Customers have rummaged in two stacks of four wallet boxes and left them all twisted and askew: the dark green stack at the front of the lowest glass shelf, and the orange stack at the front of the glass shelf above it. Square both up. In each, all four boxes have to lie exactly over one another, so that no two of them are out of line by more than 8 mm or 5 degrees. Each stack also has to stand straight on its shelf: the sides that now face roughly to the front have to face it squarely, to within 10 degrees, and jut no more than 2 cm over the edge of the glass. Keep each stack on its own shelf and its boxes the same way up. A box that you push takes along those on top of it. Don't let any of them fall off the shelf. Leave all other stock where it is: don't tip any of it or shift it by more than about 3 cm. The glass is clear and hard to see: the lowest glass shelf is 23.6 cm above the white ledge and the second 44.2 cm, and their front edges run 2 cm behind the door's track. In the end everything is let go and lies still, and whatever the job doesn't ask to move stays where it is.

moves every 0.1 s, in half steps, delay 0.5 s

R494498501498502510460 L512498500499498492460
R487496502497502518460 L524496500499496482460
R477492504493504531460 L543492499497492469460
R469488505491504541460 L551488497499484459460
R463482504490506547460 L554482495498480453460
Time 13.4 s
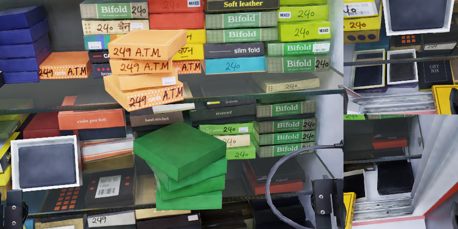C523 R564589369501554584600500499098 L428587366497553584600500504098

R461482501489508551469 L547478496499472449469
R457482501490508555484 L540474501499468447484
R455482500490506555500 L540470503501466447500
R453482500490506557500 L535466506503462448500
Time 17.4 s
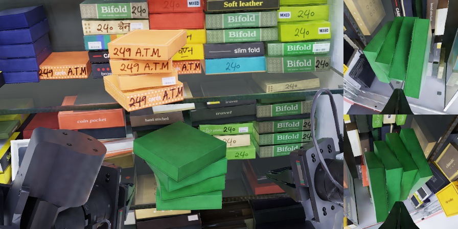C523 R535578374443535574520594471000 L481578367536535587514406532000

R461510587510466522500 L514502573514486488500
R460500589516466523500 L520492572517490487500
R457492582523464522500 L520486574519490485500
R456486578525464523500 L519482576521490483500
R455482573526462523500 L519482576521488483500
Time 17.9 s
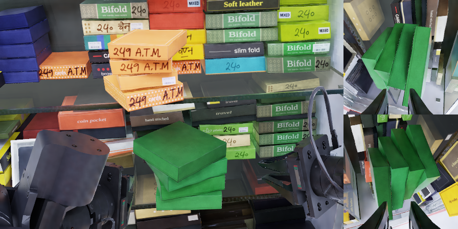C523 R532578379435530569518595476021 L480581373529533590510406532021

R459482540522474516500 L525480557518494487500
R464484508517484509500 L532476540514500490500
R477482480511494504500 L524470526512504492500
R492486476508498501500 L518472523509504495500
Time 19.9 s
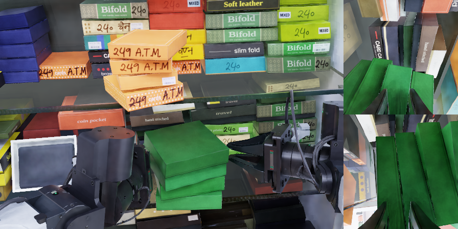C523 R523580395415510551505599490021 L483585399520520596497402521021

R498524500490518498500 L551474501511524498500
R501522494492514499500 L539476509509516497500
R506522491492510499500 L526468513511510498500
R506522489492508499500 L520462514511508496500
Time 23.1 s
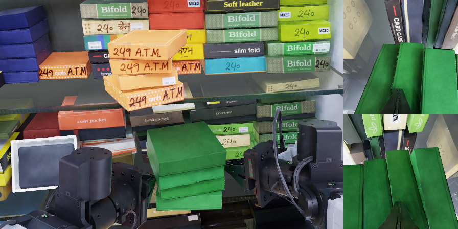C523 R522590402430517569510598485000 L487594398546520587509402518000

hold
R504502476491504492500 L508496479500510500500
R506502454484506487500 L513494460500522500500
R496500455484504487500 L523498463500520500500
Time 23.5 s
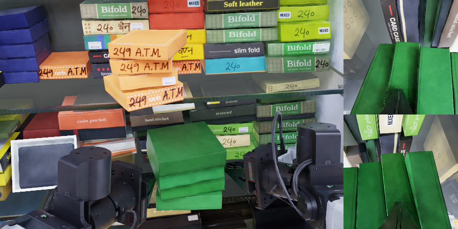C523 R522591402431518570511598486000 L487594398546520587510402517000

R481490466491502492500 L530512479495514503500
R475492477495502495500 L536526490491508507500
R479498480494502497500 L534528492491504507500
R486494477 L528520489493502505500
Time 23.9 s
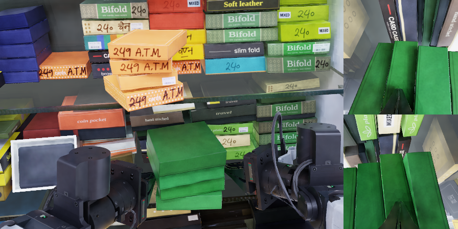C523 R522593401432522570513598482000 L488591396548517586509402515000

R488494474495496503500 L527520484493506503500
R487494469495492505500 L527520482491510503500
R485494467495490505500 L525520482491510503500
R483494467495490505500 L525520482491510503500
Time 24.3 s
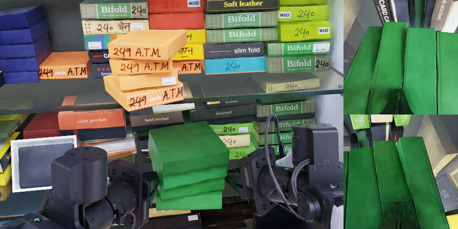C523 R520592397435526571517597481000 L490590393552516584509401513000

R483494469495488505500 L524520480492510501500
R499496480495488507500 L502520486492510501500
R518496489495486507500 L479520490492510501500
R513502484498496514522 L479526492494520497522
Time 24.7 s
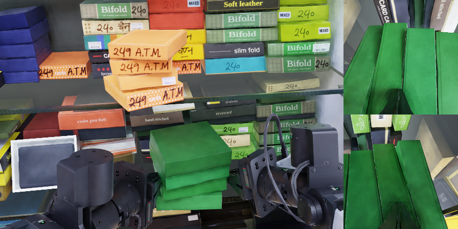C523 R521592396439527574518596480000 L491590392549516586510401513000

R506510479499510520522 L483534495497528493522
R491514470500518524516 L499540492501536492516
R496506475501530529500 L510532490506542489500
R493490491502528523500 L524510488508534491500
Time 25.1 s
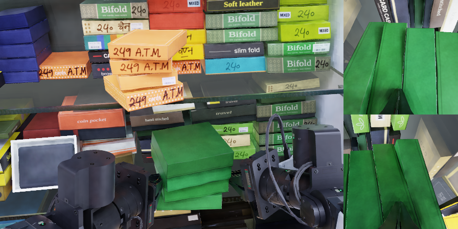C523 R523592395439527574518596479000 L491590391550516585510401513000

R487486502503522517500 L536494490507524493500
R480484499502514513500 L535488500505516495500
R473484491503508509500 L525494510503510496500
R480488486501506508500 L515494521
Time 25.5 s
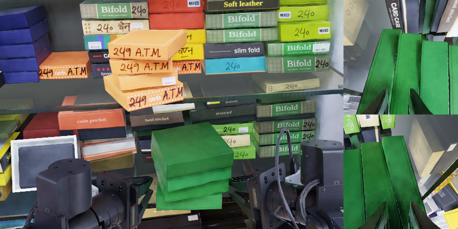C523 R523596391440523576509597477021 L486596391559515579508401513021

R481494482499502506500 L515492521
R483494481499498506500 L518494515
R481494482497494506500 L519496507498506498500
R497496481497492506500 L510496502496508497500
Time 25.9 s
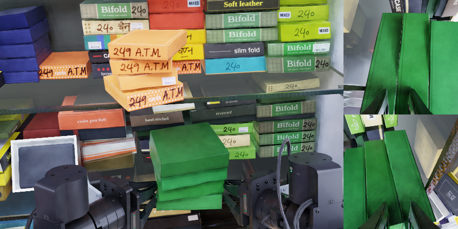C523 R520596390446519582503598479021 L489597391566512574506401510021

R514496480497490506500 L502496500496508497500
R517496472497490506500 L497496493496508499500
R514500466497490504500 L493496484496508499500
R506500444498492502500 L481488460498496500500
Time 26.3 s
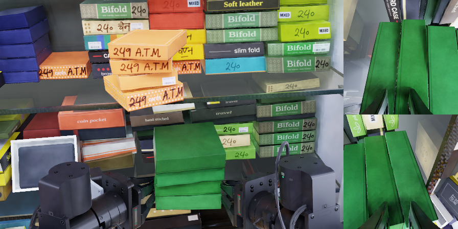C523 R520595390450519585502598479021 L489596394565510575506401508021

R508498428500498500500 L470484438500486498500
R509498439 L473494445498484500500
R513500439498506498500 L468508448491478503500
R520504443496512497500 L463518453487470504500
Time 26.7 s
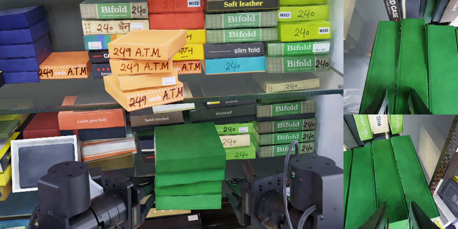C523 R523593388450516585499598481021 L489596394567510574506401508021

R509492451500516498500 L476518461485462504500
R503476468506524499500 L488508474487454502500
R495470503508530499500 L499502504491446503500
R501462527510538502500 L501496527491442505500
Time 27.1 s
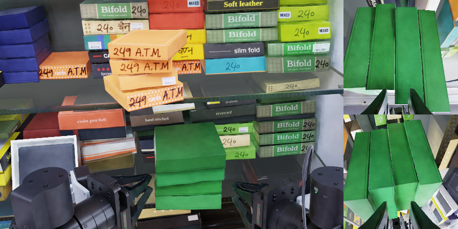C523 R524589378447510584498599487021 L486588383566501575502400500022

R509454542511542504500 L496480534498444502500
R515452531513532508500 L483468529503454494500
R513446520514524511500 L482462523506462491500
R510444514514518511500 L487466518504468490500
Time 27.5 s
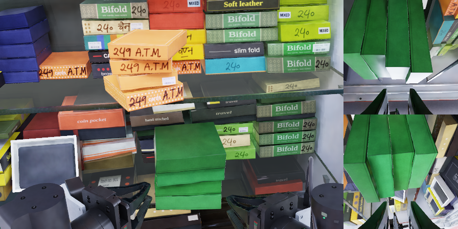C523 R518589368444509582501599490021 L489587373558503581502400502022

R500452512513514508500 L498464512504474490500
R494458511509510506500 L502466511504478490500
R496460510509510506500 L502478511501480494500
R497460508509510506500 L503478509501482494500
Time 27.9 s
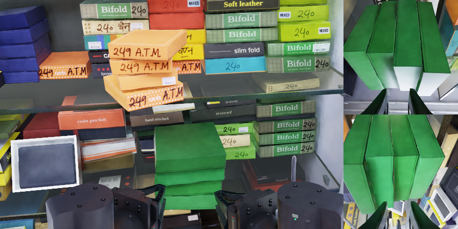C523 R517587373457507590501600493021 L491588376541507591507400505022

R495460505509508506500 L505478507501482494500
R497462506509506508500 L503476507503484494500
R504466503507506507500 L499480506501488494500
R506468501505504507500 L495486505501492496500
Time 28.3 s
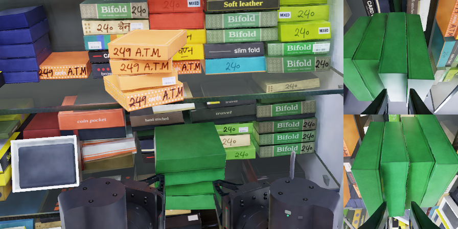C523 R515585375462504592501600496021 L492584377533504594504400503022

R506472499503502505500 L495488503501494496500
R505476497 L497490504
R505478497 L498492502
R502480498 L500494502
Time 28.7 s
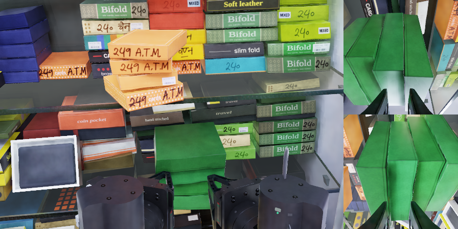C523 R513583377465501594500600499021 L494583378527503596503400502022

R502484498
R500494498
hold
R500506500
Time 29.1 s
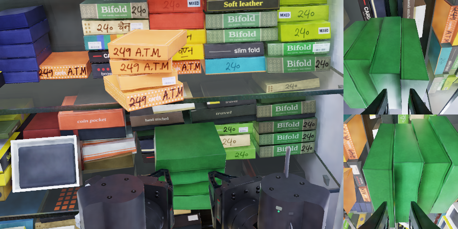C523 R514582377466500594499600500021 L494582378525502597502400502022

R500504500
hold
hold
hold
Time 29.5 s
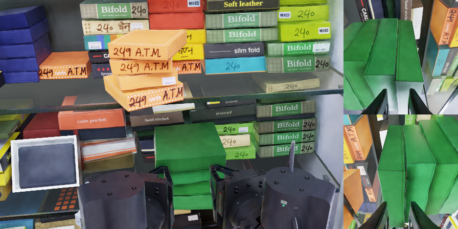C523 R514579377466498594497600501021 L494581378524502597501400502022

hold
hold
hold
R524512490496496501500 L478512500494512501500
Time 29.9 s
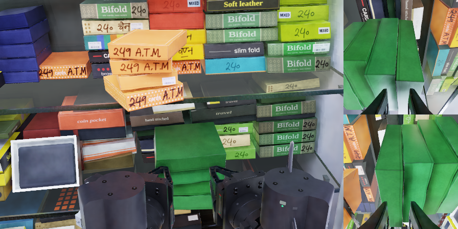C523 R514580377466499594498600500021 L494581378524502597501400502022

R550524478492492501500 L455522500487524502500
R547524478492492501500 L456522498487524502500
R540538482488488500500 L469540505483532505500
R523560494480484497500 L489566514478542512500
R511570516476480496500 L507582542473550516500
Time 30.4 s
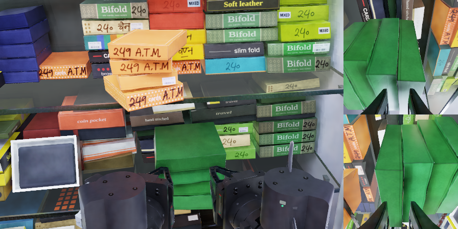C523 R514580376466500594499600500021 L494582378525503597502400503022

R493568527476476498500 L526578551472556511500
R467572539476468500500 L551570556473564505500
R452572544475464502500 L563560558475566504500
R454554531481468505500 L557524534488556498500
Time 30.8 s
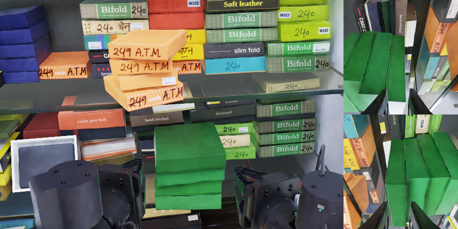C523 R524579374466499594496600500021 L483579380531503595497400504022

R460534530488472508500 L551498535497552493500
R466524535492474509500 L545480542501550492500
R474518532496480510500 L533478544505540495500
R468514521499486508500 L537482521507530495500
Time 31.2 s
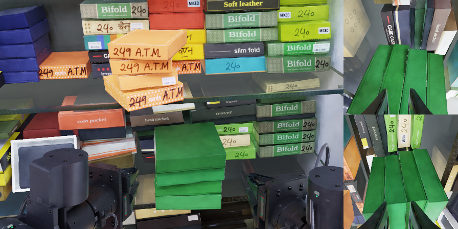C523 R529587380465510593499599490021 L481592392545522587506403522022

R459498503505488507500 L544478493511520496500
R461494493505492507500 L539480495513512498500
R475494494505498507500 L534480504511508498500
R488494498505502507500 L523480506511506498500
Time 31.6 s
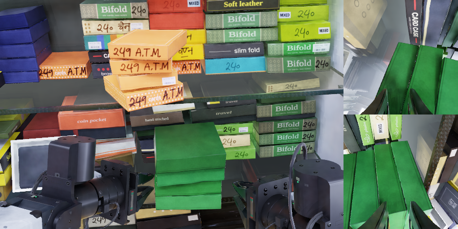C523 R525595388456521587501597478021 L487599404563533571511406533022

R488496498505500507500 L522480502509508495500
R501496496505498507500 L508480499509508495500
R513496494505498507500 L498482500509508495500
R515498486503496507500 L491482492509508495500
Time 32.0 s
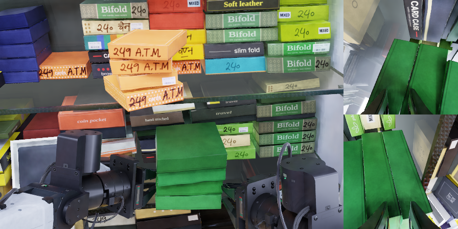C523 R520596388452521585502597478021 L490598404566532568513406532022

R512502478501496504500 L489482482509510495500
R505500460504498503500 L483472456515498496500
R503500450504504501500 L479468431521488497500
R504502456504506501500 L481478432518484499500
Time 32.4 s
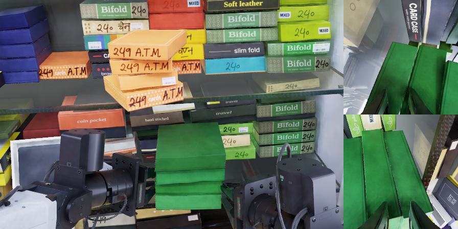C523 R520595388452520586502597478021 L491598404566532568513406532022

R511504459504514499500 L479482433514476498500
R520506465502522498500 L472490440512468500500
R520506469502522498500 L470504450508468501500
R523496472504526501500 L466498448510464500500
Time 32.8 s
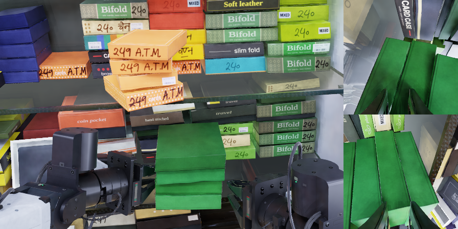C523 R522591382451514586499599483021 L489594399567527569511404526022

R529488473506532501500 L464496449510458500500
R530488481506528501500 L468506464506464501500
R521476506510534504500 L480500486510458502500
R514470535511540504500 L493496507512450500500
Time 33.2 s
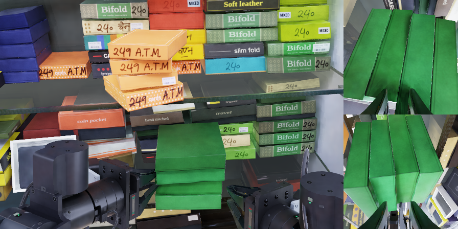C523 R520588373450509586499599489021 L489588385563518575507402517022

R481464550513534504500 L526494517514454500500
R461458560515528505500 L531482532517450497500
R469454551517522509500 L514470539519454493500
R489454541516514515500 L496460536518466489500
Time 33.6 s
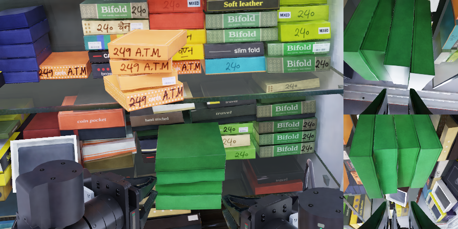C523 R519587368453508588501600492021 L488584376556511582503401511022

R507456532513508517500 L480454533515478486500
R512464524510504514500 L477452526513486486500
R503472517508500512500 L486468522510490492500
R496482513507496507500 L494484513507496497500
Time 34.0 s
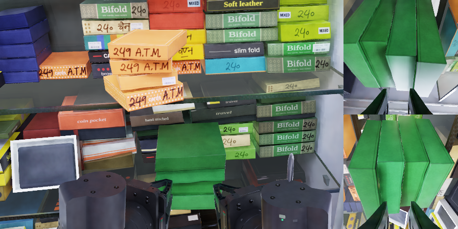C523 R513586376468507594505600495021 L497588378539511591508401509022

R493490517505496505500 L494488509504496499500
R494492513503496505500 L493488515
R493494507503494505500 L496488522
R493494495502494502500 L497488520
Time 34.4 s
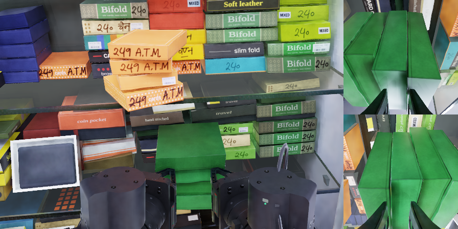C523 R515582381474502596501600498021 L496584381533506594503400505022

R494492487 L500488512
R495494481 L499488492505502497500
R497494479 L500488478505502497500
R502526488 L497518481
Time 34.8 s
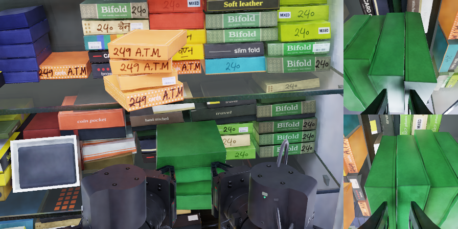C523 R515581383473500596499600500021 L495583383530505595503400505022

R504558499 L492550490
R504562503 L487558502
R500546512 L489540514
R503510521 L492506525504496499500
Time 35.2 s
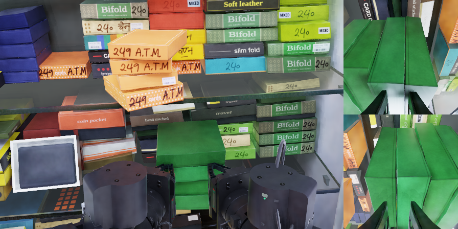C523 R513581381470500595499600500021 L496583383531505595503400505022

R499500518503502507500 L491498527505498497500
R490504510 L492502523
R486502502503496505500 L497498518
R490502500503496505500 L499500518
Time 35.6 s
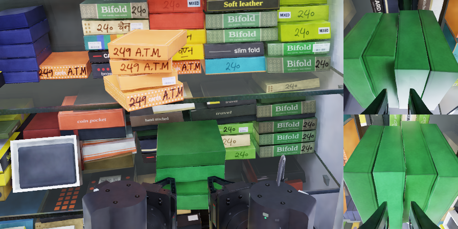C523 R514588380471501596500600499021 L496590382532506595503400505022

R495500503 L502502513
R497504508 L503502507
R495508507 L500500498
R495508505 L499498492
